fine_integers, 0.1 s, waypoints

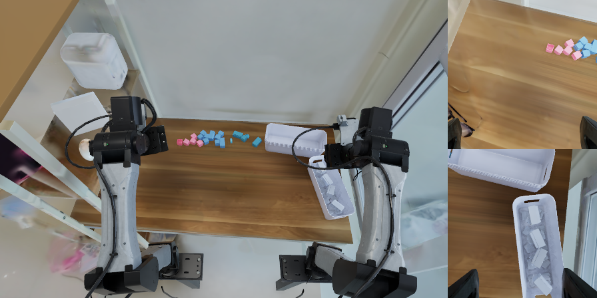R 264 -270 262, 47 1 -88, 7 -100 3, 60. L 276 278 320, 57 18 -80, 25 -97 -4, 88. Camera -119 31 926, 52 3 -85, 2 -100 -3
26437,-27013,26196,30360,1196,7619,6030,27592,27786,31966,-28564,-3387,-9288,8820

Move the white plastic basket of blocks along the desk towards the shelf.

24960,-27122,24170,30098,1484,7932,3240,26732,29842,33925,-25998,-6707,-10575,8213
